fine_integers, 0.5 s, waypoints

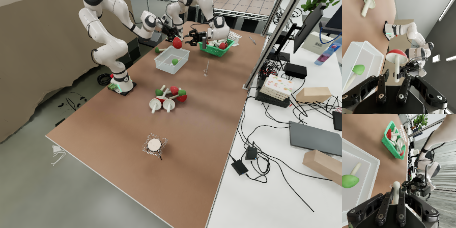R 287 -1 299, 78 37 -51, 51 10 85, 19. L 356 -14 305, -89 -42 -17, -11 -15 98, 52. Camera 851 -1144 874, -31 51 -80, 87 48 -2
28749,-145,29855,14039,19253,11962,1914,35601,-1408,30462,15784,-9098,-8786,5158

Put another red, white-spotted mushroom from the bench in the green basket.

28795,-53,29859,14083,19266,11957,0,30037,-3761,29104,15121,-8285,-9099,5162
